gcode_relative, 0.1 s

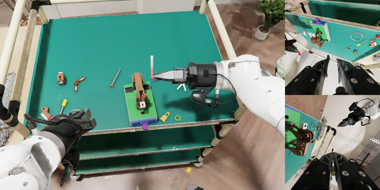R 548 -68 216, 10 99 -4, -42 8 90, 4. L 458 139 214, 77 -24 -59, 2 93 -36, 21. Camera 179 6 746, 51 -5 -86, -9 -100 1

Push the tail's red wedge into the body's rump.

T1 G91 G1 X0.0 Y0.0 Z0.0 A0.0 B0.0 C0.0 S0.0
T2 G91 G1 X0.1 Y-3.1 Z0.9 A-3.5 B1.2 C2.6 S20.9
